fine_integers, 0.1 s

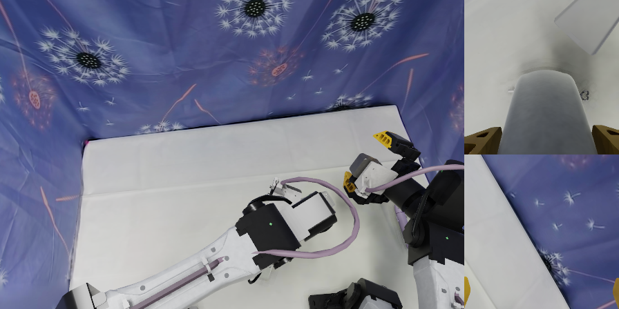R 289 -253 221, 87 31 -39, 50 -46 74, 94. L 167 -38 159, 29 -9 -95, -45 -89 -5, 59. Camera 39 46 796, 44 -3 -90, -8 -100 -1
28886,-25308,22094,19224,14127,15063,9400,16682,-3843,15903,29967,-7174,4784,5872

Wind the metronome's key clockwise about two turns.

28659,-24228,21741,17250,15685,15790,9400,18574,-4211,19971,29134,-6968,5560,1688
